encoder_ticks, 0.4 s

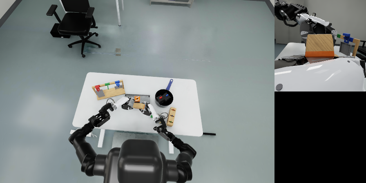R joints 24 -18 37 91 -68 -26 -6, 429 -10 107, 18 98 9, 97 -19 14, 42, tips -53 105 197, -55 182 186, -63 128 153, -84 130 144, -104 131 134. L joints -36 30 -41 -86 78 -8 2, 440 53 115, -13 -95 -29, 97 -18 14, 60, tips 39 112 194, 40 194 190, 56 130 159, 76 134 150, 96 137 141. Camera 67 10 1147, 43 2 -90, 7 -100 2
2317,1849,2471,3085,1277,1754,1982,42,-53,105,197,-55,182,186,-63,128,153,-84,130,144,-104,131,134,1644,2386,1580,1066,2934,1958,2075,60,39,112,194,40,194,190,56,130,159,76,134,150,96,137,141

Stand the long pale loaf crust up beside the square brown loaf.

2317,1849,2471,3085,1277,1754,1982,0,-53,105,197,-55,182,186,-63,128,153,-84,130,144,-104,131,134,1645,2400,1575,1069,2928,1951,2065,65,39,113,194,40,193,191,56,130,159,76,134,150,96,137,141
